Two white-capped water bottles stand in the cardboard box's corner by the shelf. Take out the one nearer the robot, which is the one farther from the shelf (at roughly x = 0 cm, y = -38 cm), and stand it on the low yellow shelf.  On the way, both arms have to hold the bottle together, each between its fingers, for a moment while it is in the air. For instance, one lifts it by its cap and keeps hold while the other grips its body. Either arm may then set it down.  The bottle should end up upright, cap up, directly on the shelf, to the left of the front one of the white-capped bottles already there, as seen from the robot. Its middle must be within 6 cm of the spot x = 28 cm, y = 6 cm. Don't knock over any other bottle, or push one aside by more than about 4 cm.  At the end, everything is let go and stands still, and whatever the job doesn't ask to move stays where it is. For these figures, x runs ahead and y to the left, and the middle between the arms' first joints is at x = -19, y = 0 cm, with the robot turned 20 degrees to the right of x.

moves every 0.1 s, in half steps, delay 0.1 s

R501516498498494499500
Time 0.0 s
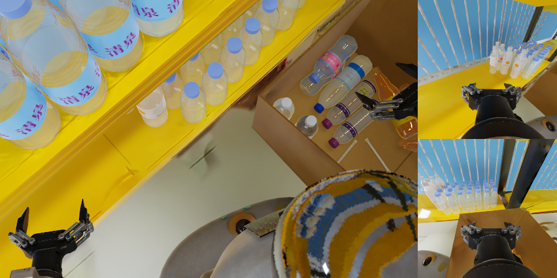C577 R582750340455561565581498559104e626708201 L425751277489559580599499514104e494714150

R501534498498488499500
R503564495497476498493e565474536
R504586493495470497494e578474553
R511604490491466495490
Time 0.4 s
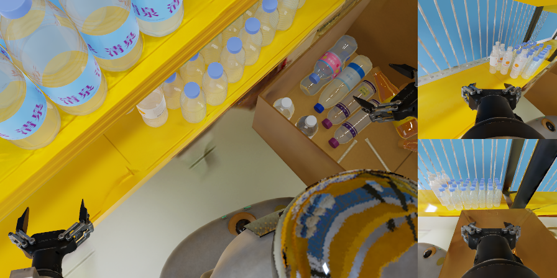C577 R581760340446562557571497571099e634706208 L425751277489559580599499514104e494714150

R510608492491464495493
R510608494494464494490
R510608494494464494493
R510608492494464494491
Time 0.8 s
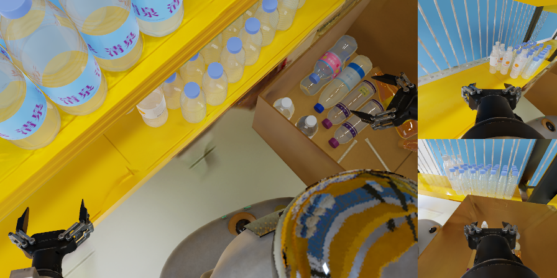C577 R582780338435566538549498587088e645706223 L425751277489559580599499514104e494714150

R510606494494464494494
R510608494494464494491
R512608495495464492493
R510602494497466493491
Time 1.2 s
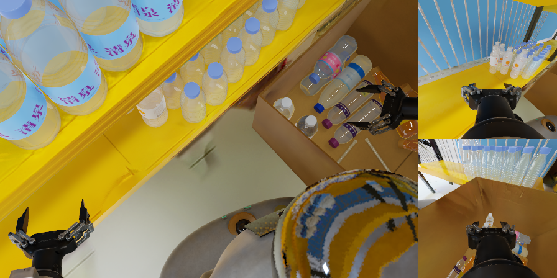C577 R583801336430569518524499597078e648710241 L425751277489559580599499514104e494714150

R509596496497468493494
R508574498496476495494
R506554501498482496500
R504528500499492497500
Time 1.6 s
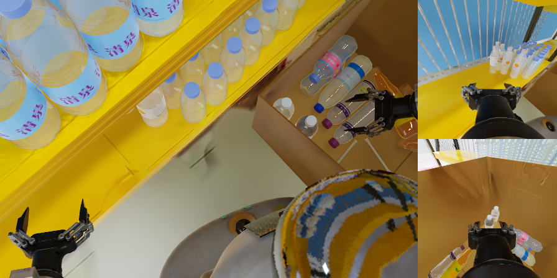C577 R584816336430572504505500600071e647715254 L425751277489559580599499514104e494714150

R504510500
hold
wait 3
R490512501
R477524503
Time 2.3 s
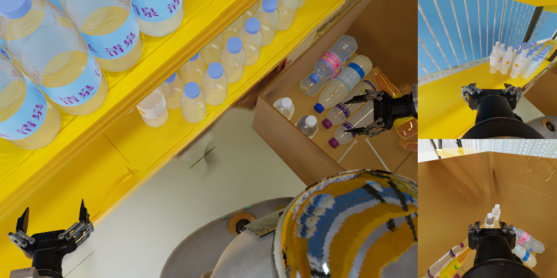C577 R584817336431572504505500600071e645717257 L425751277489559580599499514104e494714150

R456538504499500502495
R448548506499500502495
R442550507500500500494
R445550507
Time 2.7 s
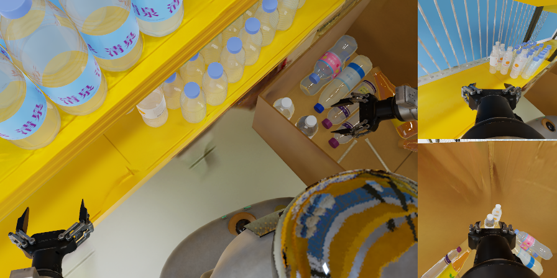C577 R575826337431572504505500600066e640723259 L425751277489559580599499514104e494714150

R452542506
R462534505
R471526506
R475522504
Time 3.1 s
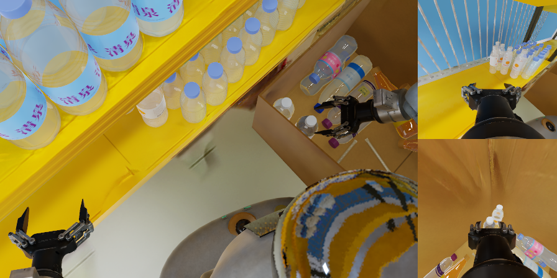C577 R567834338431572504505500600064e634728261 L425751277489559580599499514104e494714150

R484512500500500500460
R493504500499498502460
R497500501500498500460
R497500501500500500466
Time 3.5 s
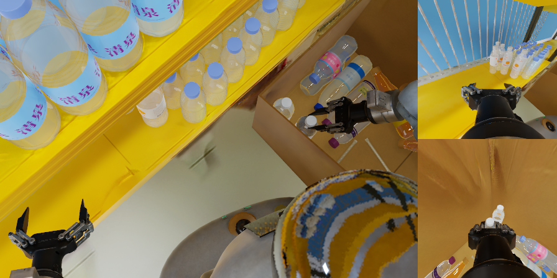C577 R566835338431572503504500600028e632729263 L425751277489559580599499514104e494714150

R497498501500500500473
R497498501500500500473
R497498501500500500473
hold
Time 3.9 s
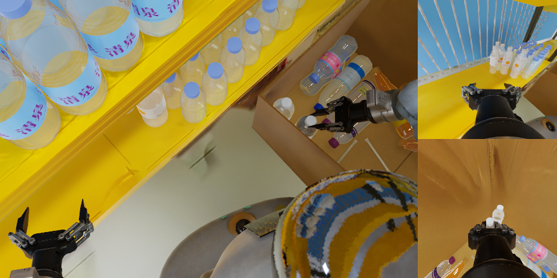C577 R565835338431572503505500600028e632729262 L425751277489559580599499514104e494714150

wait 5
R500482500
R500466500
R500438504 Le475472476
R499420509503498502490 Le467464469
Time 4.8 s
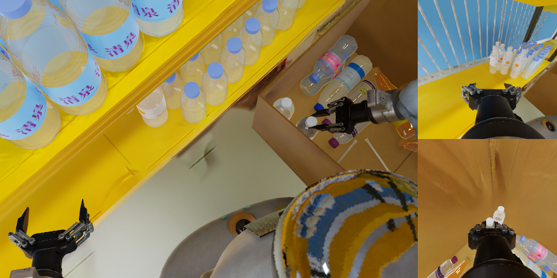C577 R566830337431573502505501600028e635726260 L425750278488558581599499515104e493713149

R498398508 L505506496
R499386506502496501490
R498378503 Le468468476
R497376505503496502490 Le460458469
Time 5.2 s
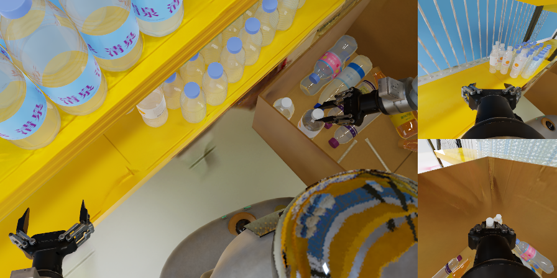C577 R566809337431573501503501600028e643719257 L425750278489558581599499515104e490709146

R496378502 L502504497
R496378502502496501490
R498378503 Le472470481
R498378503502496501490 Le467464478
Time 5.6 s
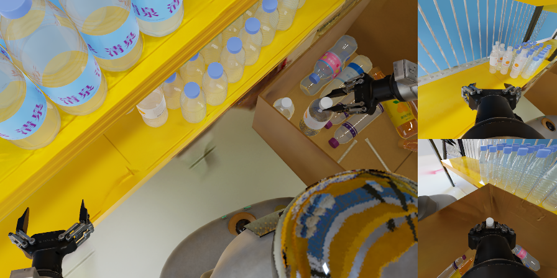C577 R566786337431572500501501600028e650711256 L425750278489558580599499515104e486705143

R498380503502496501490 L503504499
R498380503504496500490 L502500501
R500380504504496500490 Le476474486
R499380502e532442517 Le471468483
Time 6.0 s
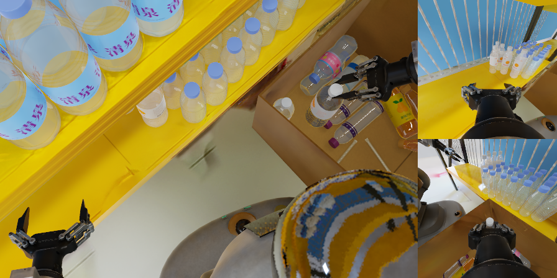C577 R566763337431572498498501600028e656702256 L425750278489558580599499515104e483702141

R500380504502496501490e533436522
R502384504
R501384503503496499490
R501382503e520448521 Le475472487
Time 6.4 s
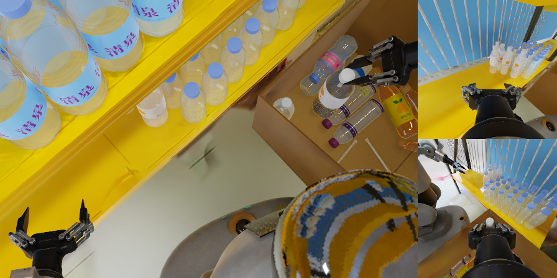C577 R566740337431572497496501600028e660693260 L425751277489559580599499514104e480699139

R489382498502496501490e522438529 Le470468487
R481390493501494498490 L502504497
R452406476503492499490 L520496502503504499500
R430420470504490500490 L538492506506506501500
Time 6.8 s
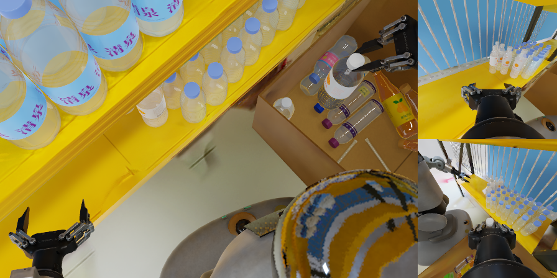C577 R561718335431572495493501600028e663683267 L426750278490558581599499513104e478695138

R410450456502488501490e509438552 L565486508509510501500e510458483
R402474453502488501490e507424558 L584484508512514500500e516452481
R403498444499486497490 L591484508512516500500
R403504444501486498490 L591484508513516498500
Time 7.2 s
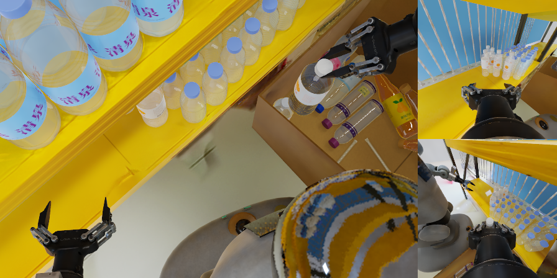C577 R541711325431572489485500599028e663671279 L441747280497552585600500504104e482689135

R402510446500488500490 L590480509513516498500
R402512446500488500490 L590482509513514498500
R403518447501488498490 L592482510513514498500
R403524447501490498490 L593482509514514497500
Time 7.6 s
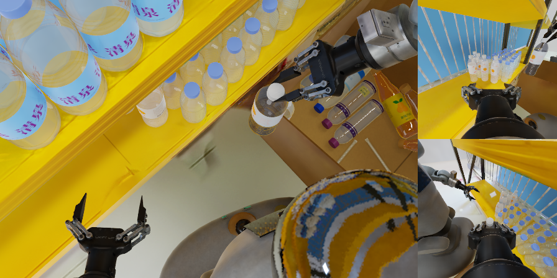C577 R521713315432572485477499597028e656653297 L459744282507544590600501492104e487685134

R406528447498490499490 L590480509512514495500
R406530447498490499490 L588480508513514494500
R409528453500492500490 L588478508515514495500
R413526455502492501490 L589482507513514494500
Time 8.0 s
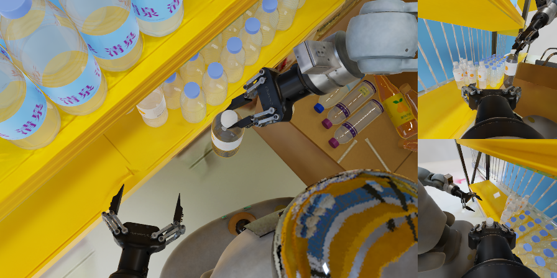C577 R502720305434572480472500596028e639636317 L477740284517535592598502481104e488682133

R432518466502492501490e402464563 L573486506509512493500e481490496
R448510478e423474543 L555486505508508495500e477494496
R472504497 L528490503505504496500
R488498505 L509494501
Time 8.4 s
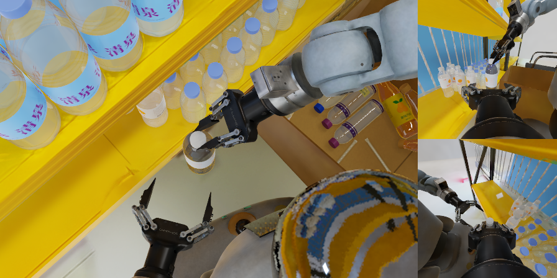C577 R492724298435573478468500595028e624630327 L489738285525530592597500474104e488682133

R493494508
R493492508
R493492508
R494492506
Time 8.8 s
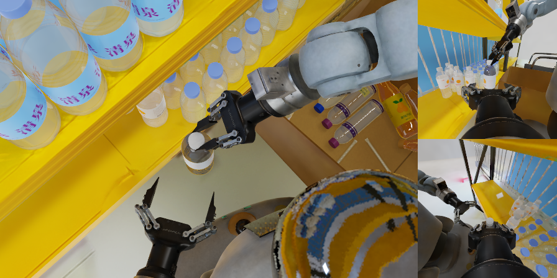C577 R492723299435573478468500595028e623630328 L489737285525530592596500474104e487682133

R495494504
R496496502
R498498503
hold
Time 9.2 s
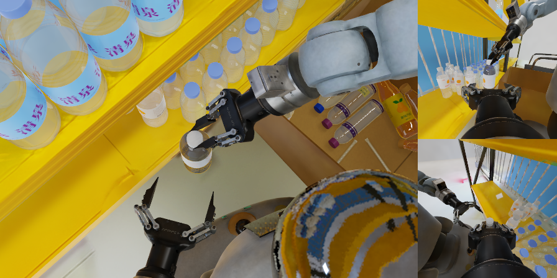C577 R491723299434572478469500595028e623630328 L489737285525530592597499474104e486682133

hold
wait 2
L504506516
L508510530
L515514553
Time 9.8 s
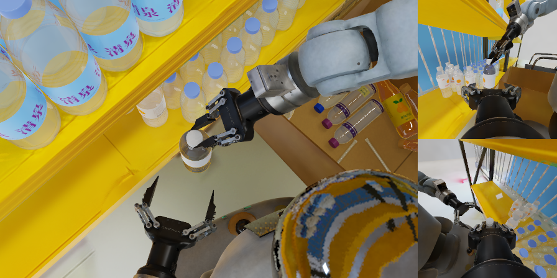C577 R491723299434572479469500595028e623630328 L490738288525530592597499474104e486687135

L517518569
L517514569
L515512560
L512510547
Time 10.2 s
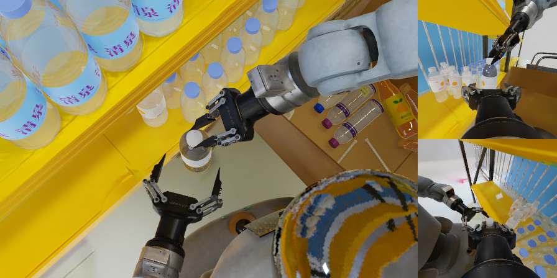C577 R491723299434572479469499595028e623630328 L493742300525530592597499474104e484702141

L510508538e484546528
L506504522502500501460e485524514
L505502508502500501460
L502502501500500500460
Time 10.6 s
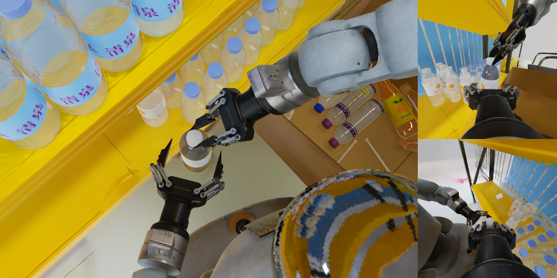C577 R491723299434572479469499595028e623630328 L494743304524529593597500475076e483709145

L502502501500500500460
L502502501500500500460
L500502500500500500460
L500500500500500500460
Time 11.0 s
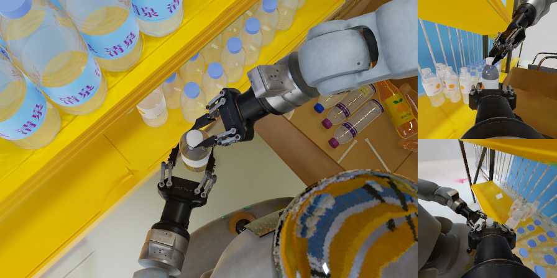C577 R491723299434572479469499595028e623630328 L494743304524529593597500475059e483709145

L500500500500500500460
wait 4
R500500500500500500533
R500500500500500500533
R501500498498500499529
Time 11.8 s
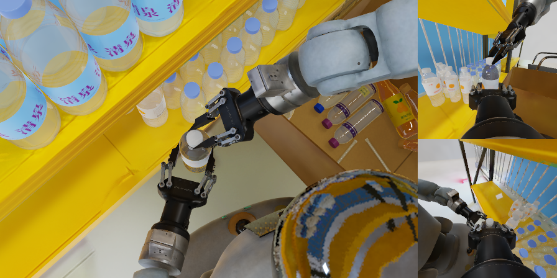C577 R491722300434572479469499595049e623630328 L494745304524530592597500475059e483709145

R503504499498500499511 L501488503
R502504501 L501490503
L501492503
L502494501
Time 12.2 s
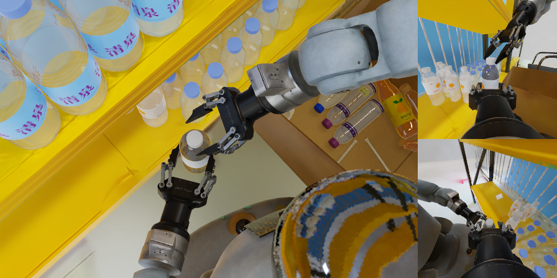C577 R491722300434572478469500595059e623630328 L494744304524530592597500475059e483709145

L502496501
R511492502 L484498504
R520480505 L467500508
R531464511502500501506 L435506515
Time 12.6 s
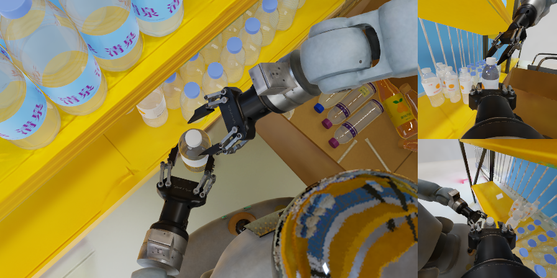C577 R493721300434572478469500595059e627630325 L491743305525529593597499475059e481710146

R537458513502500501506 L418510516
R540452515500500500507 L397512520
R540452515e555494447 L390514521
R531460514502500501505e543492456 L386518523
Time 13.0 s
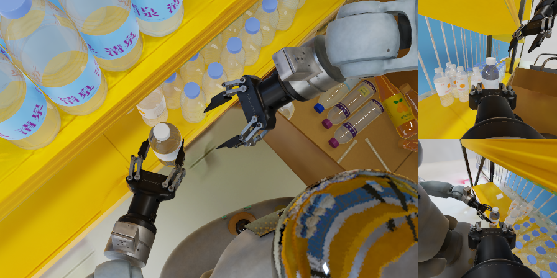C577 R501712302434572477468501595067e637630318 L474743309525529592597499474059e473715151

R526470511 L388522524
R516484505 L389526527
R503494502 L388532531
Re495480497 L404542532
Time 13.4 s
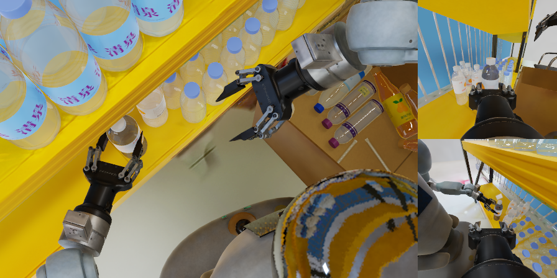C577 R504708304434572478468500595070e642630312 L454748314525529592596499474059e464720158

Re494476494 L420548529
L448546520
L467542513
L485534505
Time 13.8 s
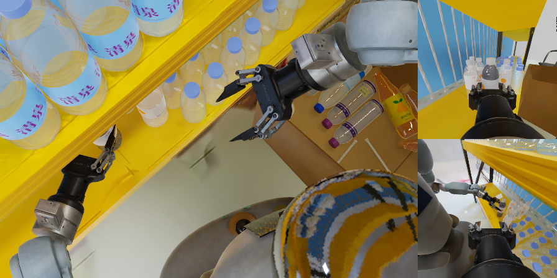C577 R504708304434572478468500595070e641627312 L444755318525529593597500474059e458724164

L489530503
Re494480494 L495518501
Re494482494 L495508501
L495502501
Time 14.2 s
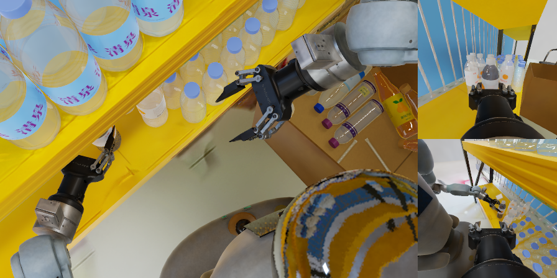C577 R504708304434572478468500595070e640626312 L443759318525529592597500474059e457725165

L495502501
L495502501
L496502500
hold
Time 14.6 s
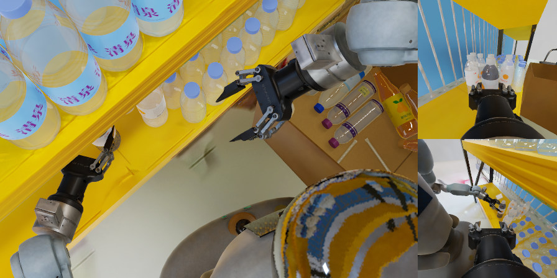C577 R504708304434572478468500595070e640626311 L443759318524529592597500475059e457725165

hold
hold
hold
L500500500500500500528
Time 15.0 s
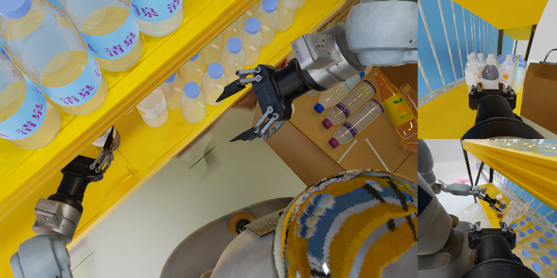C577 R504708304434572478468500595070e640626311 L443759318524529592597500475059e457725165

L500500500500500500528
L500502500498500499525
L501506498497500501509
L501504498
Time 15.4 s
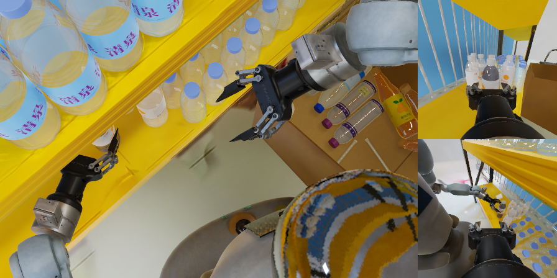C577 R504708304434572478468500595070e640626311 L442759319524529593597500475086e457725165

L501504498
L501504498
L501504498
L498498485
L492494470
L486484450
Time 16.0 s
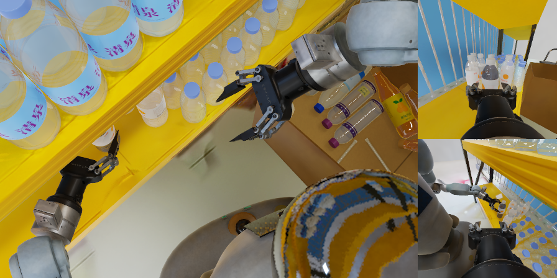C577 R504708304434572478468500595070e640626311 L442758316524530592597500475086e458723163

L484480437
L481478430
L481478430
L484482444
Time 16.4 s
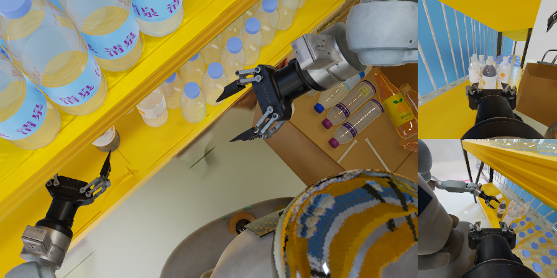C577 R504708304434572478468500595070e640626311 L439754303524529592597500474086e460716155

L488488458
L494492478
L496498491
hold
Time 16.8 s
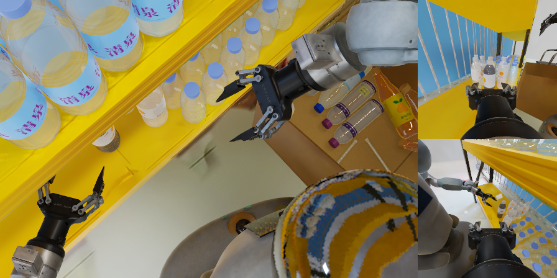C577 R504708304434572478468500595070e640626311 L437753298524530592597500475086e462712151

hold
hold
hold
hold
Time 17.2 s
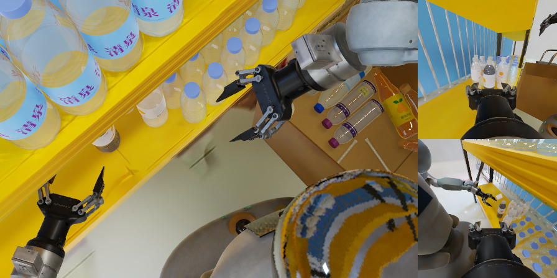C577 R504708304434572478468500595070e640626311 L437753298524530592597500475086e462712151

hold
hold
hold
hold
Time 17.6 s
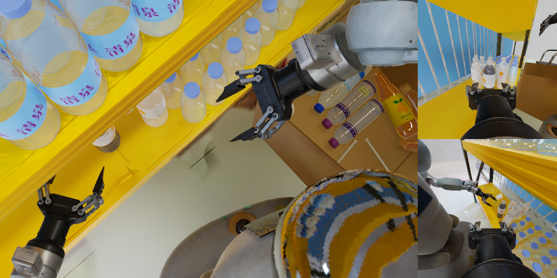C577 R504708304434572478468500595070e640626311 L437752298524530592597500475086e462712151

hold
hold
hold
hold
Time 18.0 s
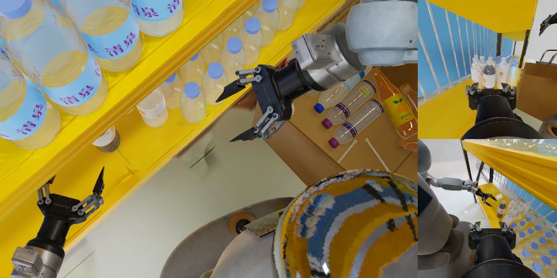C577 R504708304434572478468500595070e640626311 L437752298524530592597500475086e462712151

done
